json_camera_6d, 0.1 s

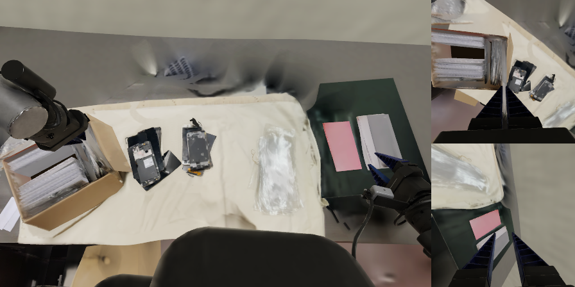R 425 47 700, -26 -56 78, 12 -82 -55, 38. L -362 -12 706, -6 17 98, 78 -61 15, 9. Camera 871, 0 -33 -94
{"right": {"position": [0.425, 0.047, 0.700], "rotation": [-0.958, 0.048, -0.284, 0.122, -0.825, -0.552], "gripper": 0.038}, "left": {"position": [-0.362, -0.012, 0.706], "rotation": [-0.625, -0.775, 0.092, 0.778, -0.609, 0.151], "gripper": 0.009}}

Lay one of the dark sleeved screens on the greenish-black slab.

{"right": {"position": [0.389, 0.045, 0.698], "rotation": [-0.922, 0.040, -0.386, 0.170, -0.853, -0.494], "gripper": 0.038}, "left": {"position": [-0.332, -0.015, 0.706], "rotation": [-0.662, -0.743, 0.099, 0.748, -0.647, 0.144], "gripper": 0.000}}
